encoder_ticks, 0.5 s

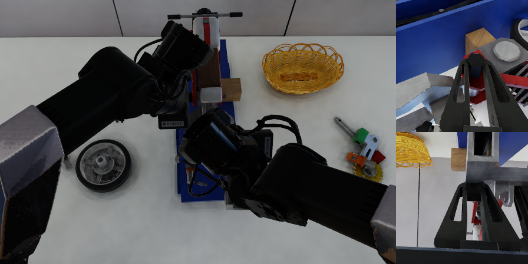R joints 55 110 -81 26 -35 -140, 316 -39 136, 75 5 -66, -7 100 0, 16. L joints -40 124 -114 49 11 -128, 386 45 128, 50 -20 -84, 87 6 50, 18. Camera 37 12 684, 45 1 -89, 2 -100 0
2678,3304,1122,2343,1652,457,16,1591,3462,752,2605,2170,597,18

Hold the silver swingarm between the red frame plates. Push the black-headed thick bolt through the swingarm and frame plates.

2678,3304,1122,2343,1652,457,0,1591,3459,761,2592,2161,601,33
